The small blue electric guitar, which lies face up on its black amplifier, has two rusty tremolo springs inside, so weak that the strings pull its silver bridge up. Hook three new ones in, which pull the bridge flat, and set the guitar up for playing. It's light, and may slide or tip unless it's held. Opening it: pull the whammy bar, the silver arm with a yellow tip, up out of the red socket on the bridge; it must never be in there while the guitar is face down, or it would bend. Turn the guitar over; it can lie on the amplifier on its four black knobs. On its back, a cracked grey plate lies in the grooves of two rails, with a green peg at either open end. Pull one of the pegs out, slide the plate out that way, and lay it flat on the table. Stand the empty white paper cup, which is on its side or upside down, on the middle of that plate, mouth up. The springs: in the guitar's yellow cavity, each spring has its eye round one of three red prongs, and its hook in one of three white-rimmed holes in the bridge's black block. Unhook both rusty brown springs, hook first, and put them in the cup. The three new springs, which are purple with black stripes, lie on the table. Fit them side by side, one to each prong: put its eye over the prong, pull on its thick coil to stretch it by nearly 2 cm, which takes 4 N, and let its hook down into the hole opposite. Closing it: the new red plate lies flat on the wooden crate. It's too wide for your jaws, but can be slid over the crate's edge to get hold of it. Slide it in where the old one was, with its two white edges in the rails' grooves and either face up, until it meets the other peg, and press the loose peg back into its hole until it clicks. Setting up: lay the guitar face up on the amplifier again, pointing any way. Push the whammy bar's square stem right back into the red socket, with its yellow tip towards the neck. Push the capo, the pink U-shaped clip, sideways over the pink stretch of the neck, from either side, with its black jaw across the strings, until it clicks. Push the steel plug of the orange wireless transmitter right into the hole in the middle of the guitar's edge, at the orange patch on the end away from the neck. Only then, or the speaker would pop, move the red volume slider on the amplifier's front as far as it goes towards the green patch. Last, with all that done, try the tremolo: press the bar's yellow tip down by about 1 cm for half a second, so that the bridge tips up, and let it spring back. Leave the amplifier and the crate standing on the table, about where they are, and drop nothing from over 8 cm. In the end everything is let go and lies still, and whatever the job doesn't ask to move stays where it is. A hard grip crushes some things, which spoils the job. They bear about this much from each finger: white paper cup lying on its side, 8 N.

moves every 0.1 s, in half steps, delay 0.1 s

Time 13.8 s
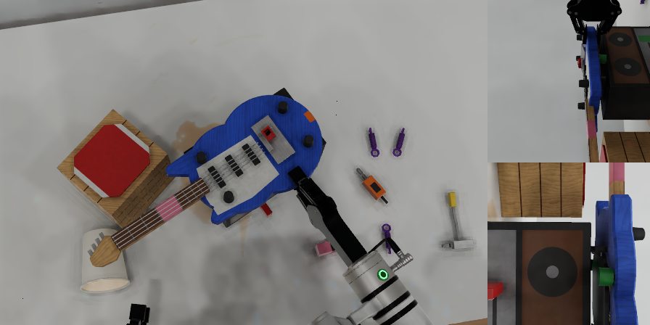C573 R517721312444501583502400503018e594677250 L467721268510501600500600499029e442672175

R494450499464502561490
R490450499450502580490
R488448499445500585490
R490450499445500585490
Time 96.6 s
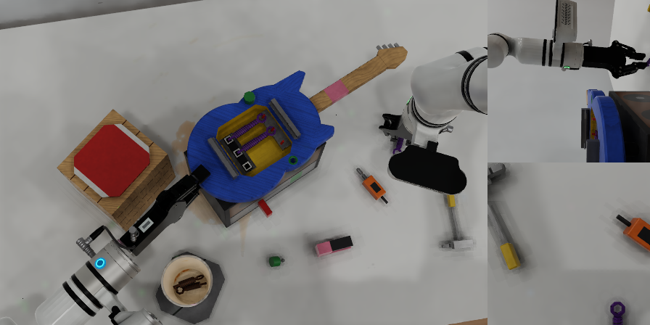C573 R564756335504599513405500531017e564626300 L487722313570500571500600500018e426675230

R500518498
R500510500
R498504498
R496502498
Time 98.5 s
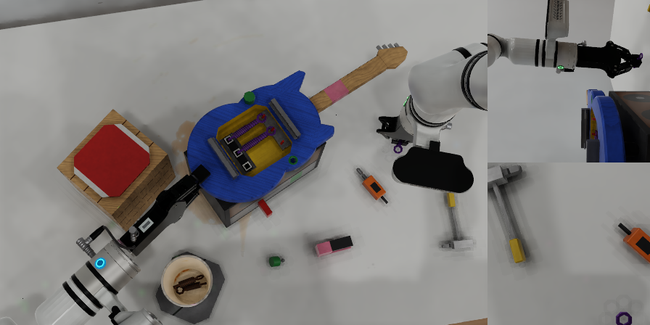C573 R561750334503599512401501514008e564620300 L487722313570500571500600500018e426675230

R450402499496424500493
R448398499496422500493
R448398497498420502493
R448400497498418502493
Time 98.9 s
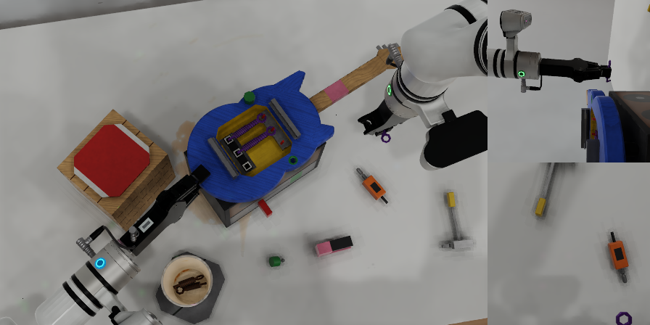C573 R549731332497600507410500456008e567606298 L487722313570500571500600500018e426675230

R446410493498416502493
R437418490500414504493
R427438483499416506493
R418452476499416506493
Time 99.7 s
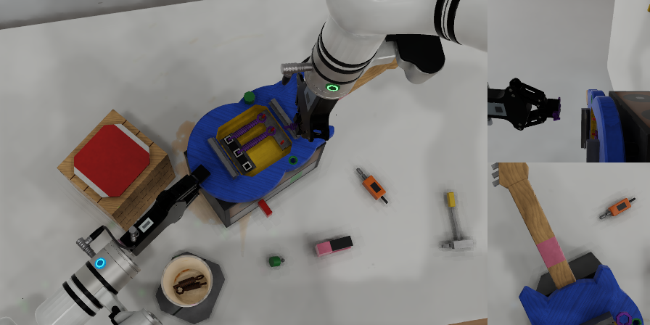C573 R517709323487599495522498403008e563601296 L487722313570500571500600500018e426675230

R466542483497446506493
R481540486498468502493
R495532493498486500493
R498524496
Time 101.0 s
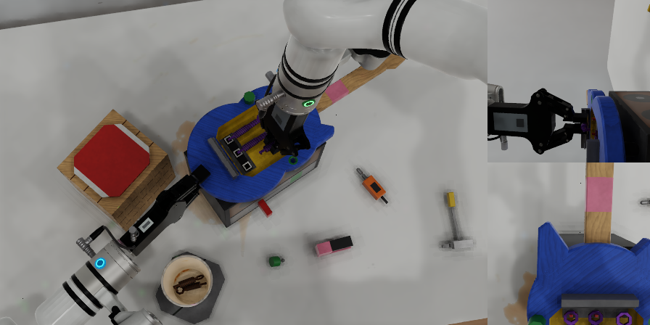C573 R511719320487599490555499417008e557612299 L487722313570500571500600500018e426675230

R496510498
R498510500
R498510500502500498493
R498510500
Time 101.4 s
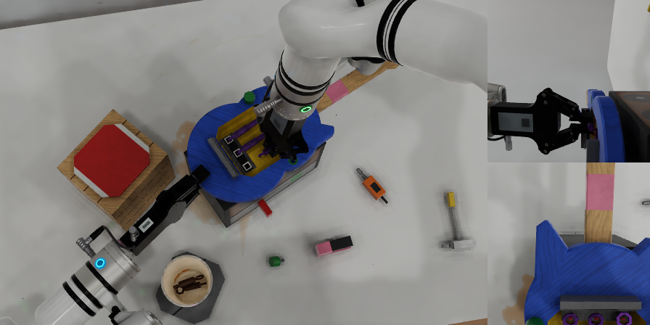C573 R511721320488599491556500417008e556612298 L487722313570500571500600500018e426675230

R492504495
R490502495502500498493
R487500493504500496493
R483498488
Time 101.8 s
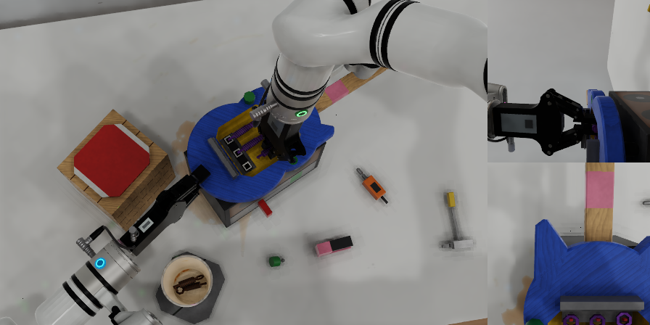C573 R510722320490599493555500416008e555612298 L487722313570500571500600500018e426675230

R481498488502498496493
R479498486
R479498486
R483498488500498498493
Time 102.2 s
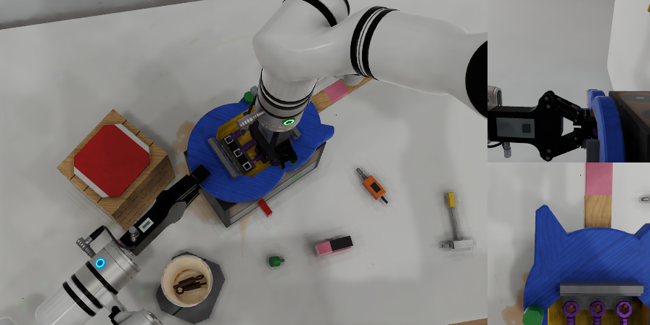C573 R507722318492600495555500417008e551611297 L487722313570500571500600500018e426675230

R487498491
R491498493
R494498495
R492498495
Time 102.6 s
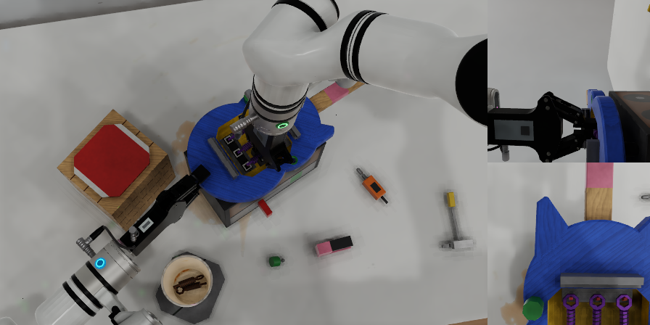C573 R506722317493600495556500417008e549611297 L487722313570500571500600500018e426675230

R492498495
R494498497
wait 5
R500502500502500498493
R500504502505500494493
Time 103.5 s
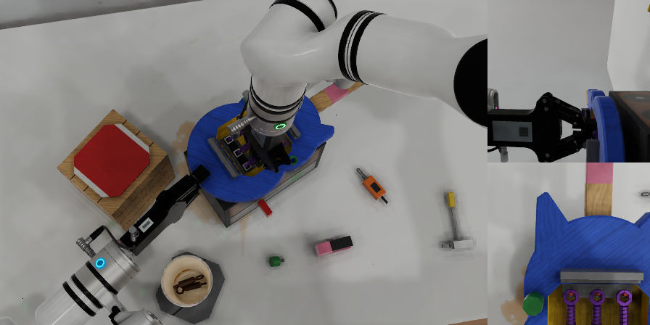C573 R506722317493600495555499417008e549611297 L487722313570500571500600500018e426675230

R502506502507498491493
R502506502509500489493
R502504504507500491493
R502502502505498494493
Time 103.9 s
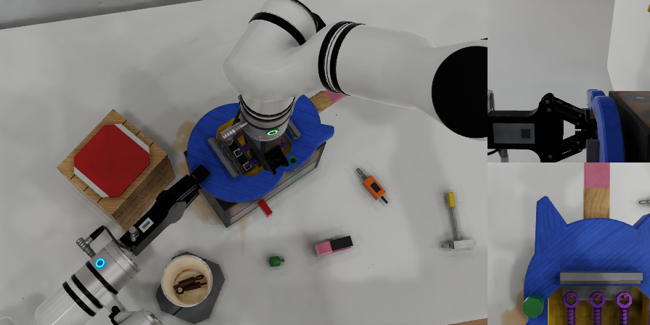C573 R506723317499600499555500417008e545610295 L487722313570500571500600500018e426675230

R506504505505500494493
R505504507505500492493
R504504504505498492493
R504504504507500495493
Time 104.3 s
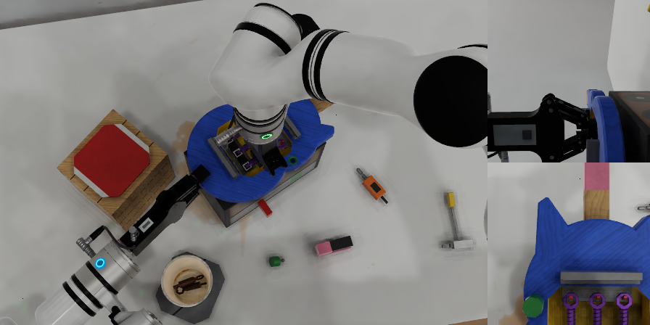C573 R506723317504600501556499417008e542610294 L487722313570500571500600500018e426675230

R502502504
hold
R502502502
R502502502
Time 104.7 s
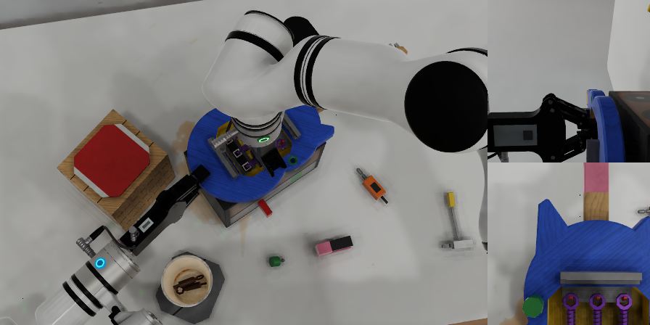C573 R507723318505600503555500417008e540610294 L487722313570500571500600500018e426675230

R502502502
R502502502
R502500502
R504500502
R502500502
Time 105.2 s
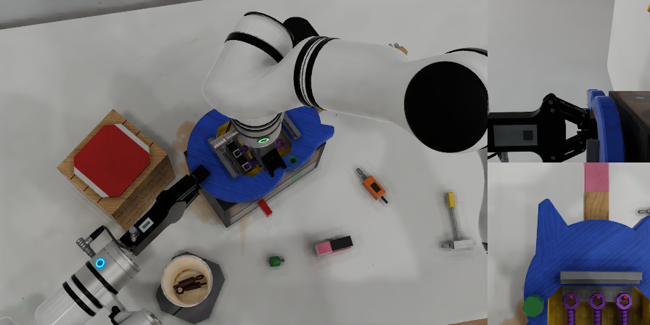C573 R507723318505600504556500417008e540610294 L487722313570500571500600500018e426675230

R502500502
R502500502
R502500502
hold
R502500502500500498514 L500500498500500500514
R502500502500500498510 L500500498500500500513
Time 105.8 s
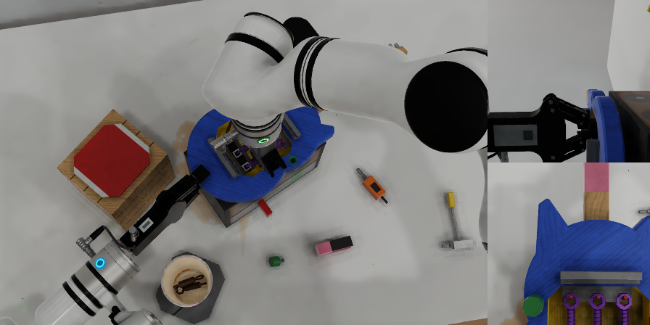C573 R507723318505600504555500417009e540610294 L487722313570500571500600500019e426675230

R500500500500500500507 L500498498500500500511
R504500500 L502492498
R504500502 L500494500
L500494500
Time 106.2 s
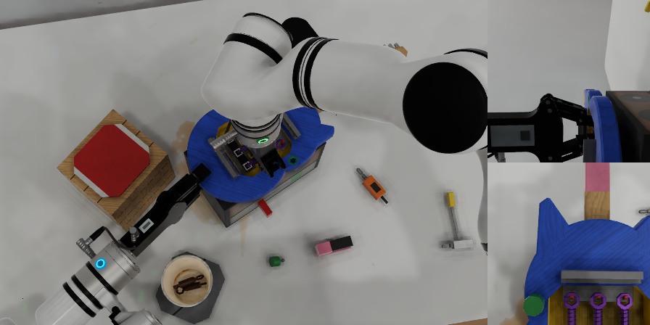C573 R506724318505600504556500417018e540610293 L487723313570502572499600499030e425675230

L504494500
R502486498 L493496489
R502472498 L478500480
R498468502 L461492472503498512500
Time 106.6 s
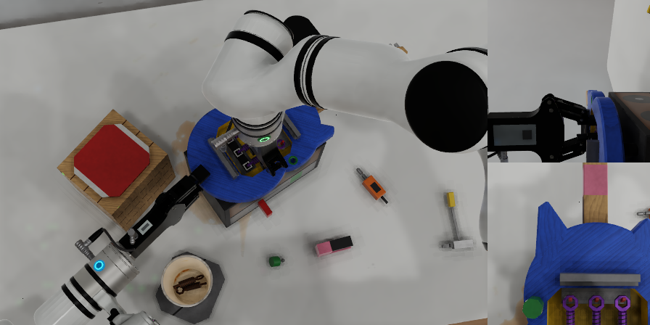C573 R507722318506600504555500417018e540609293 L486722311570501571500600499030e423674228

R498472502 L453480471508498523500
R498482500 L431470491515498550500
R498492500 L421464510523498573500e399414440
L410474533530504579500e425420469
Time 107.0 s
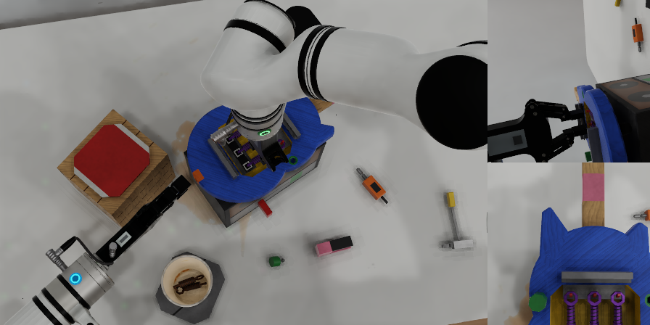C573 R507718318506600504555500417018e541606293 L478716309568511572474596510030e409664222

L407500543534510584500
L410502556536516584500
L416502556536522584500
L416512558534526584500
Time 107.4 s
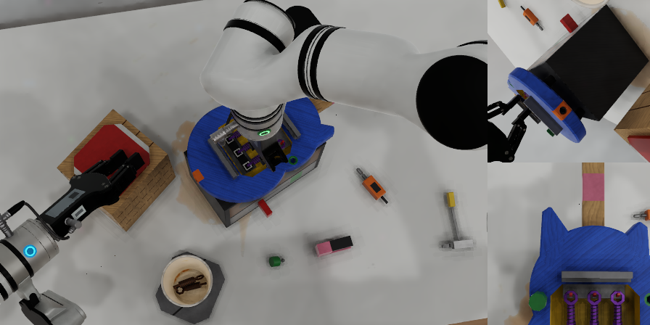C573 R507718318506600504555500417018e541606293 L460715317561532572427559536030e399651221

L418516562532528582500
L430520554527528571500e500460558
L446522543520526558500e507470555
L467508533513518535500
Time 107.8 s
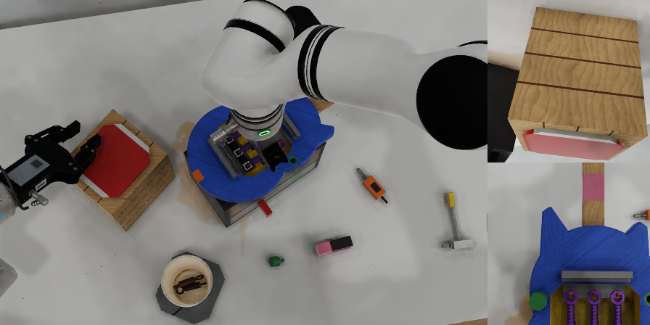C573 R507718318505600504555500417018e541606293 L445721327553549569419504559030e397643231

L482502520508512521500
L495500508505506509500
hold
L506498501
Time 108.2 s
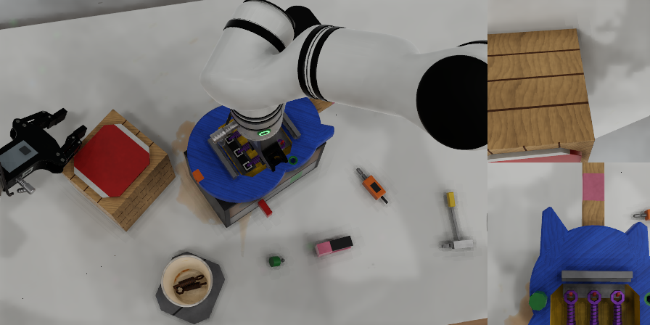C573 R507718318505600504555500417018e541606293 L441722331550553568424490564030e398641235

hold
hold
L500508500
L498516498
L500520496498500498500
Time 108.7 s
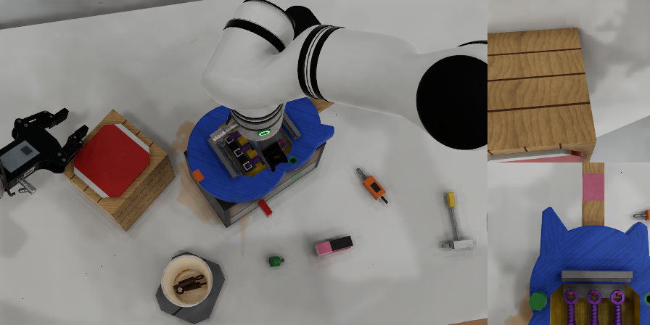C573 R507718318505600504555500417018e541606293 L441723331551553568424490564030e399642235

L502518496
L505514494
L507510495
L509506493
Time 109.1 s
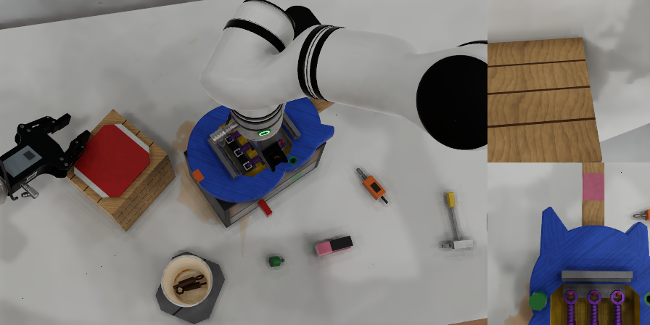C573 R507718318505600504555500417018e541606293 L441726330551552568424491564030e400644235

L511504491
L516504483
L518504480
L518504476
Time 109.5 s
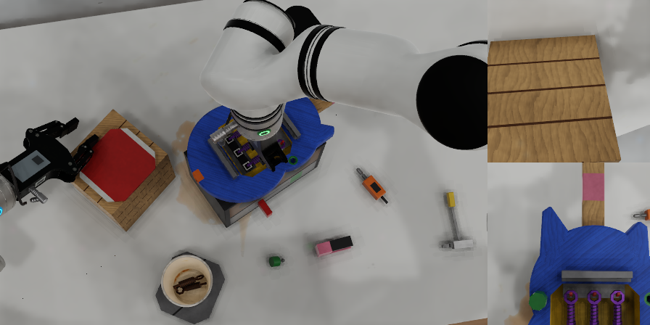C573 R507718318505600504555500417018e541606293 L445726328552552568424491564030e399644234

L516504477
L512502483
L509502487
L501494492
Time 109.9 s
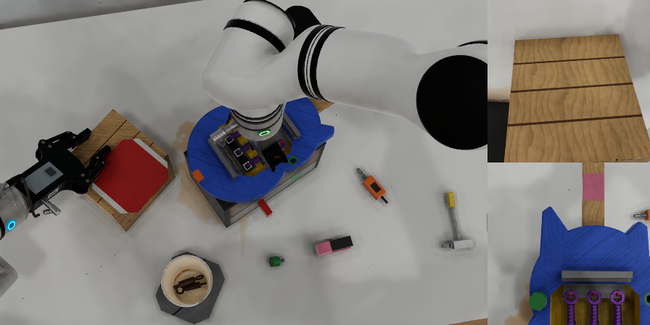C573 R507718318505600504555500417018e541606293 L449726325552552568424492564030e398644230

L496486498
L492482503
L491480505
L494488503
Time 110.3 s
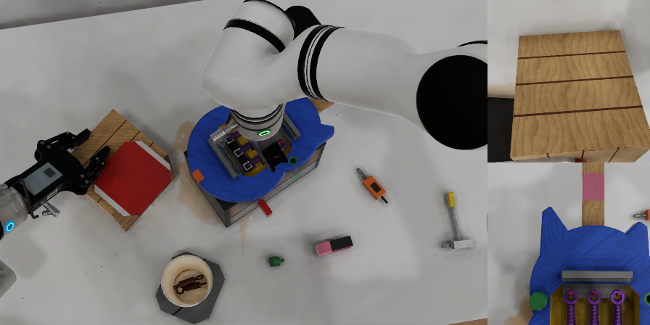C573 R507718318505600504555500417018e541606293 L449723324552552568424491564030e397642230

L496496502
hold
hold
R509490509500500498519 L499488494506504505491
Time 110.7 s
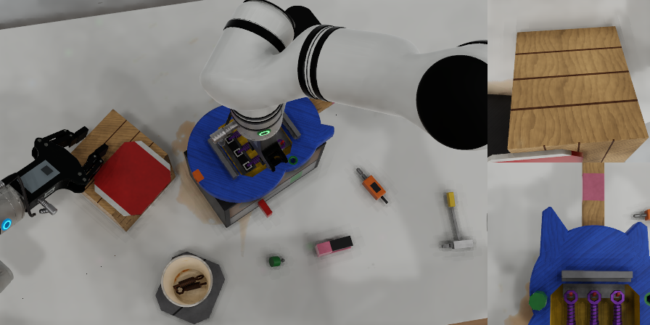C573 R507718318505600504555500417018e541606293 L448722324551552568424491564030e396641229

R518480518502500496519 L501476488511506509491
R540462544507500491511 L504474460536516524494
R562452562510500485500 L507476430557526536500
R573474577514502483500 L511502405558522540500
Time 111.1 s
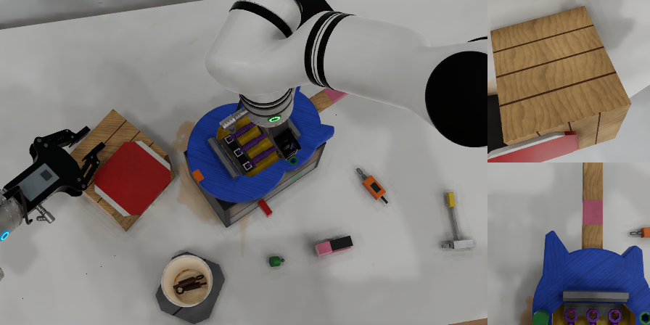C573 R513712323511599506556499417035e542604293 L450715320552544573435465568022e396645219

R575500578514502483500 L517508405562518540500
R561530556507502487500 L523518406562514540500
R542548538505502490500 L521524410562510542500e589570408
R524544518503500494500 L527536426558506540500e595570451
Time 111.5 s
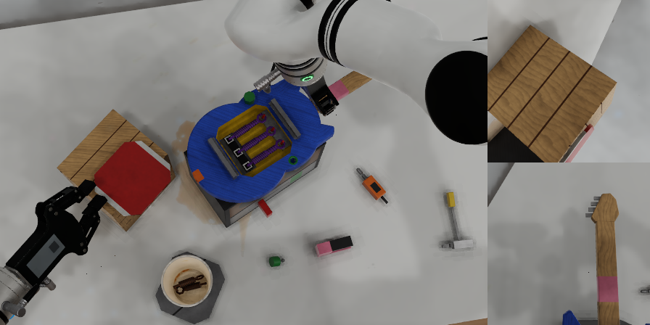C573 R526713337521597514555500417035e543607294 L452716302552524582467417546022e408661194

R511530509502500496500 L527544448557502536500
R504514504 L542546480547502529500
R502506502 L549538509540500520500
L538516522529500513500
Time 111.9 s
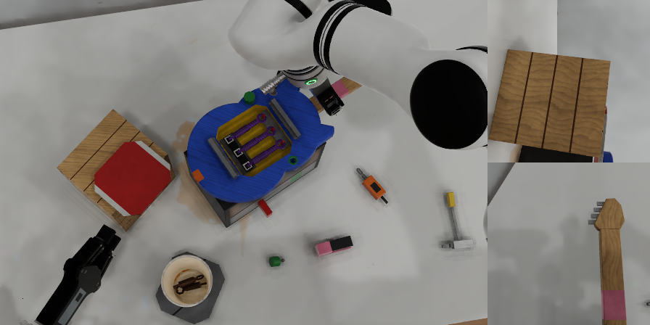C573 R528718339523596515555500417035e542611295 L456726293550507587496401510022e425674193

L532506519516502504500
L513500511508502501500
L507498507
L502496502
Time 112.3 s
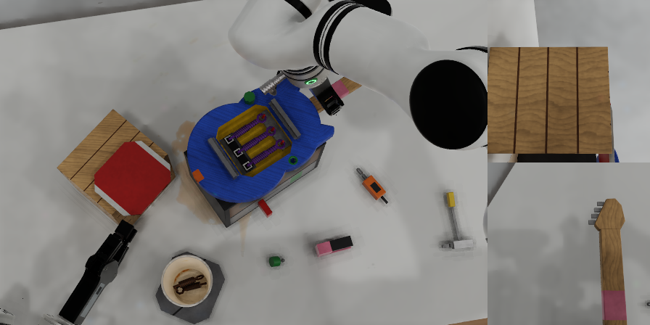C573 R528718339523596515555500417035e542611295 L461728296550500586500400500022e431680204

hold
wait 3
R500510500 L505498511
R500520498 L510498521
R500530496 L515498528
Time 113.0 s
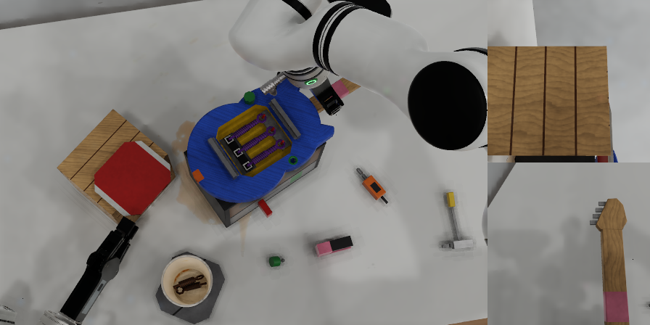C573 R528719339523596515555500417035e542612295 L461728297550500586500400500022e431680205

R500534498 L517498530
R500528498 L517498530
R500520498 L515498528
R500508500 L512500519
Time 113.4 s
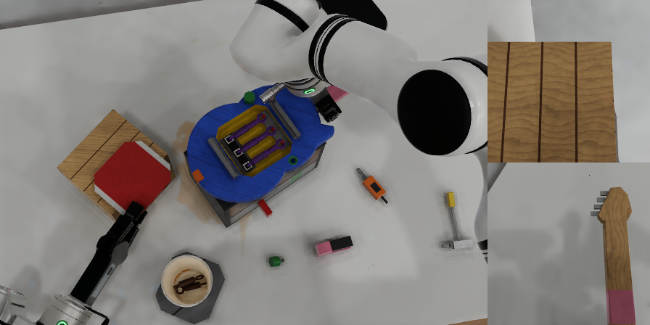C573 R528725339523596515555500416035e541616295 L464728303550500586500400500022e432680207

R500502498 L509500511
L503500506e494498495
Le493498493
hold
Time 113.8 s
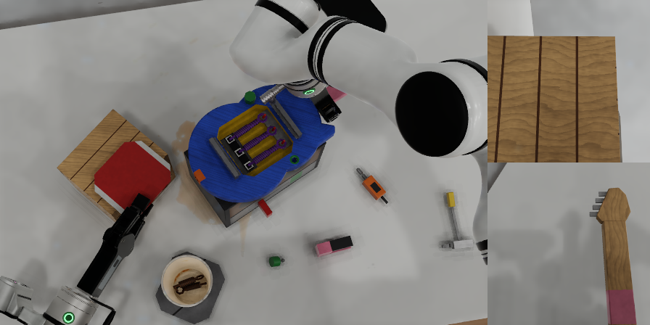C573 R528725339523596515555500417035e541617295 L466728305550499587499400500022e433681209

hold
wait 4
Le499500490
R498502498500500502465 L500500500500498502479e499500490
R498502498500500502465 L502500500498498500479
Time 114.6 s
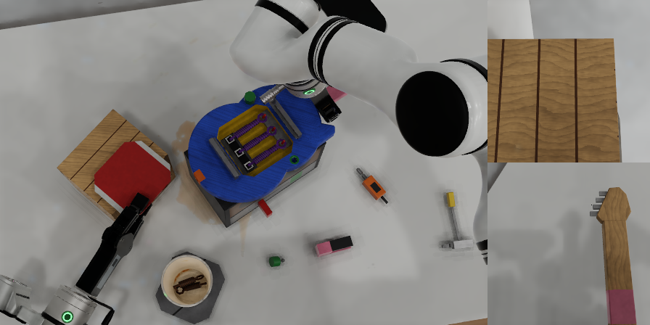C573 R528725339523596515555500417029e541617295 L466728305550500586501400499016e432681209

R502500502500500500478 L498500498498500500491
R502500502500500500478
R502500502500500500478
hold
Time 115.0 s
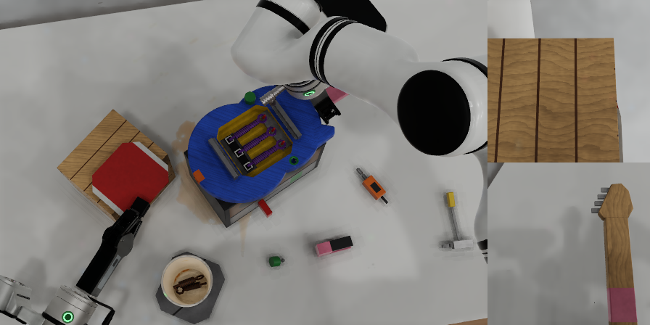C573 R528725338523596515555500417023e541617295 L466728305550500587501400500004e432680207

L500486498
L500472498
L504440484504502498498
L511416473508504497498
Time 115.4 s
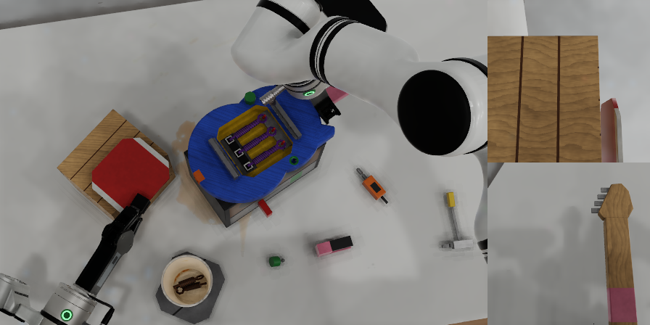C573 R528726338523596515555500417023e541617295 L467722305551499586500400499004e430679202

L551428469506508499498
L591452473502514502498
L619472475500518504498
L625486480498516504498
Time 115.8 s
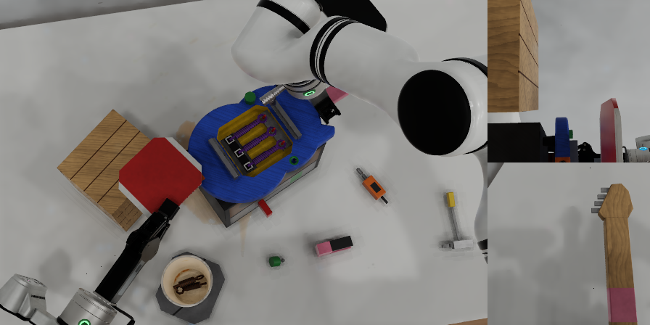C573 R528726338522596515555500417023e541617295 L481709299558496581500400495004e429676192

L630496481498518504498e511508511
L630494483500518504498e510512523
L609514493498516502497
L599532496496514498498
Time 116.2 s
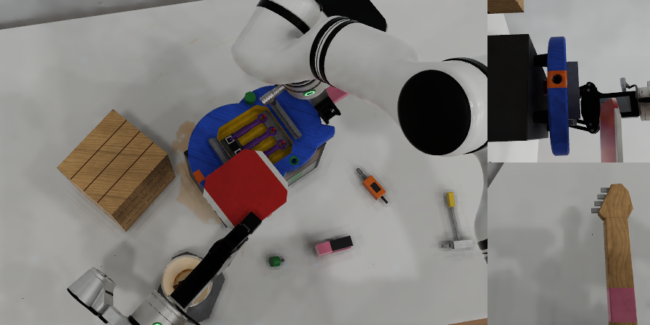C573 R528726338522596515555500417023e541617295 L507710295568500573503400497004e432678194

L564538502496510498497
L537524510498506496497
L511518515
L501510514e495502530
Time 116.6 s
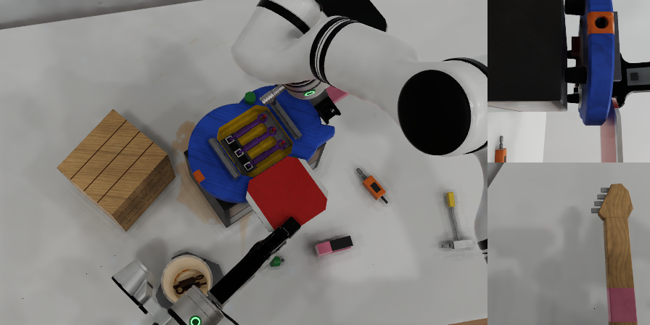C573 R528726338522596515555500417023e541617295 L518718295572501569502400500004e437681201

L499500510e488500519
L500498504
L502498498
hold
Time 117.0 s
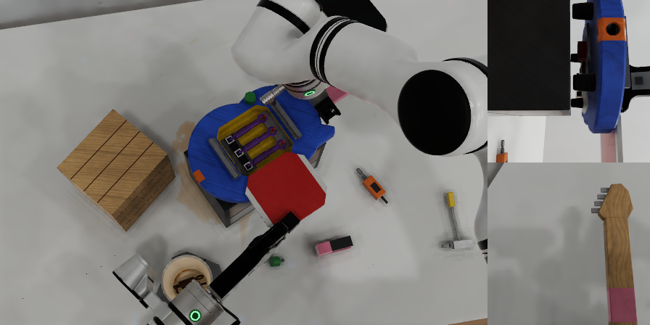C573 R528726338522596515555500417023e541617295 L517719297572501569501400500004e437682204

hold
hold
hold
L499500506
L499502510498498502497
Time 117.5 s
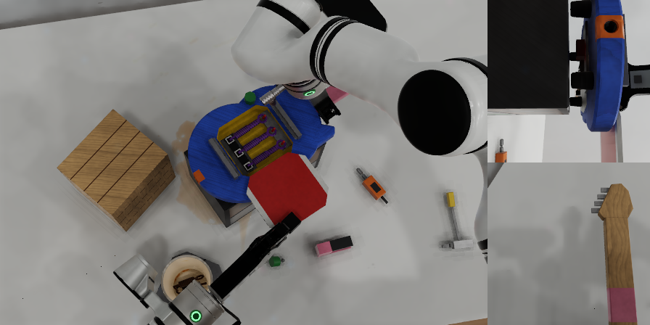C573 R528726338522596515555500417023e541617295 L518719297573501569501400500004e437682204

L498500516
L496498518
L492500519
L492500517
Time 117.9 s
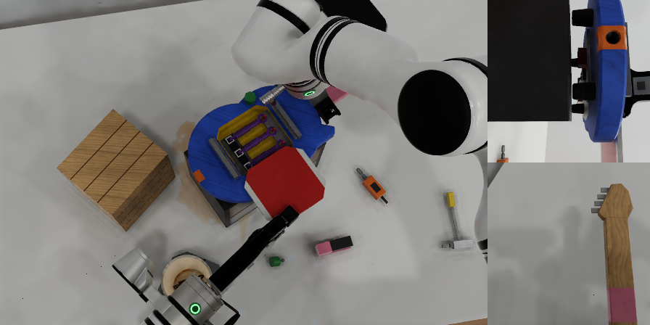C573 R528726338522596515555500417023e541617295 L517719299572502569502400501004e436682205

L492500515
L493498513e484496517
L493498511e484496517
L491500511
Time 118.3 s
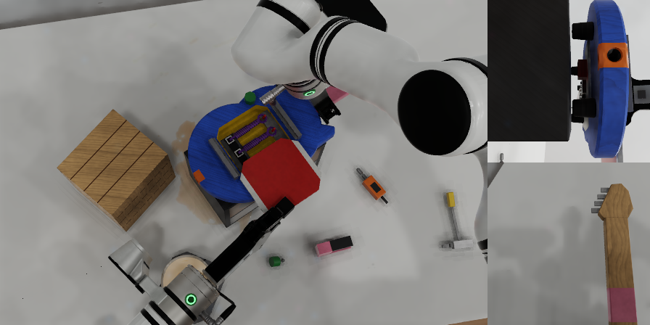C573 R528726338522596515555500417023e541617295 L515719302572502570502400501004e435682208

L493502509
L495500510
L497500506
hold
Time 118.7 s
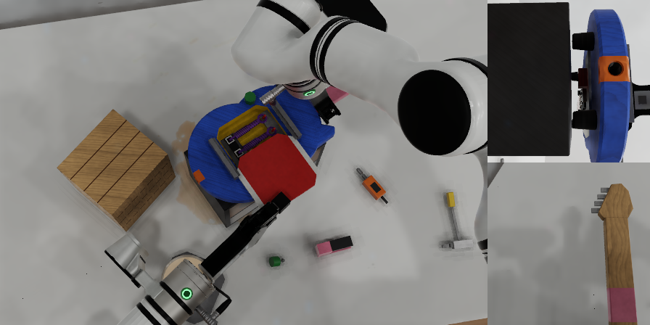C573 R528726338522596515555500417023e541617295 L514719303572502569502400500004e434681210

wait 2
L498500502498500500514
L500500502498500500513
L500500500500500500510
hold
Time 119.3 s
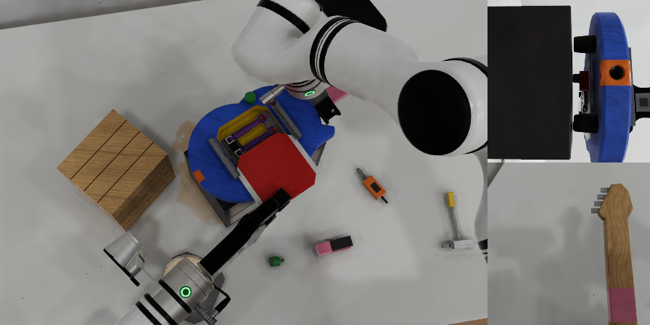C573 R528726338522596515555500417023e541617295 L514719304572502570502400501015e434681210

hold
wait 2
L501498486
L503498470
L508500461482500498500
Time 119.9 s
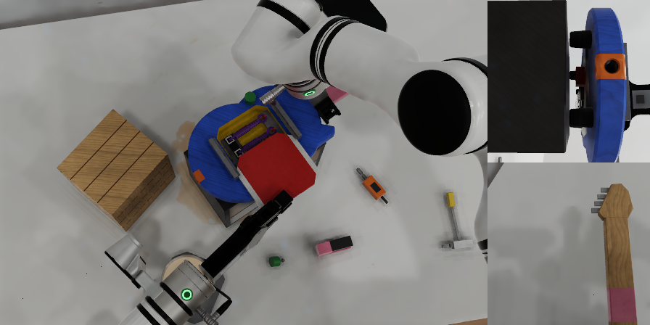C573 R528726338522596515555500417023e541617295 L515718302572501569501400501016e433681209

L512500461464500497500
L511490471444498493500
L510490481429496491500
L509482491426494493500
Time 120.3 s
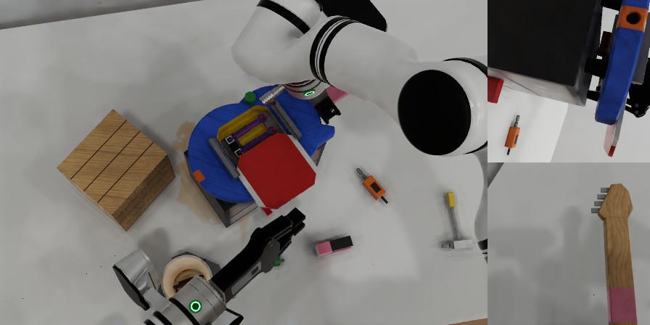C573 R528726338522596515555500417023e541617295 L519716296572519567494406533016e426677205

L508482499426492497500
L510482503428486497500
L514484503428482499500e540514580
L518490504428476499500e571520591
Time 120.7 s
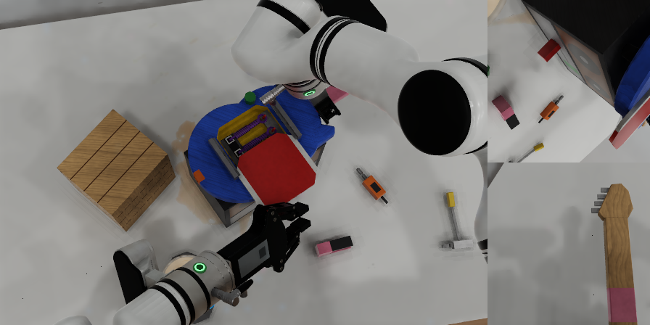C573 R528726338522596515555500417023e541617295 L519713297567550555484438577016e421674220

L528492497426472497500
L522498506431470503500
L519502508433468506500
L520504506445472507500e550444607
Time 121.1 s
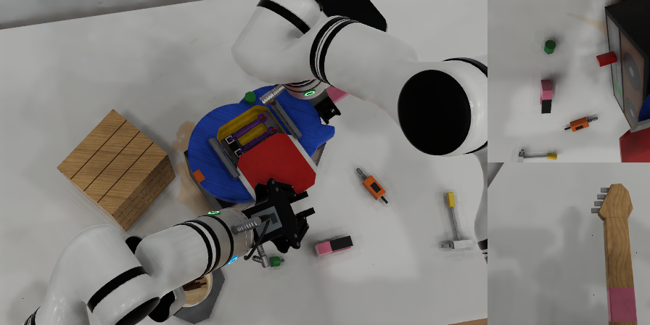C573 R528726338522596515555500417023e541617295 L520713300555575536460485591016e435673241

L518506504457476510500e531436591
L501504512475484510500
L499500508487492507500
L500502502494496503500e498480520
